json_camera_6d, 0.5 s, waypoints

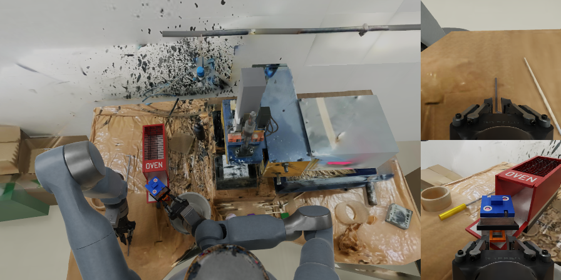R -185 238 1155, -62 -28 73, 70 -63 35, 28. L -324 405 1104, 1 81 58, -100 3 -3, 15. Camera 1187, 1 -47 -88
{"right": {"position": [-0.185, 0.238, 1.155], "rotation": [-0.363, -0.725, -0.585, 0.697, -0.628, 0.346], "gripper": 0.028}, "left": {"position": [-0.324, 0.405, 1.104], "rotation": [0.042, 0.582, -0.812, -0.999, 0.034, -0.027], "gripper": 0.015}}

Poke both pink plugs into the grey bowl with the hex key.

{"right": {"position": [-0.185, 0.237, 1.155], "rotation": [-0.364, -0.725, -0.584, 0.698, -0.628, 0.345], "gripper": 0.000}, "left": {"position": [-0.323, 0.409, 1.114], "rotation": [0.046, 0.583, -0.811, -0.999, 0.039, -0.029], "gripper": 0.015}}
